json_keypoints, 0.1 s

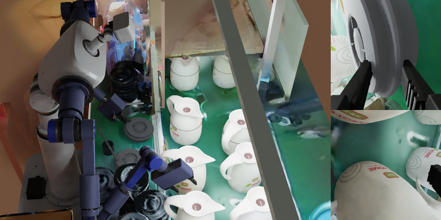R 437 -431 156, 56 -1 -83, 83 -1 56, 82. L 191 60 54, 67 -37 -64, -56 31 -77, 24. Camera 271 -1568 1774, 5 70 -71, 100 -7 0
{"right": {"points": [369.3, -430.6, 255.4, 394.8, -431.1, 127.5, 479.1, -431.8, 185.0]}, "left": {"points": [110.0, 104.3, 130.6, 178.6, 66.5, 37.1, 203.3, 52.8, 71.1]}}

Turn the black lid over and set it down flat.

{"left": {"points": [105.9, 107.9, 139.6, 182.5, 63.8, 57.9, 193.2, 57.7, 73.7]}}
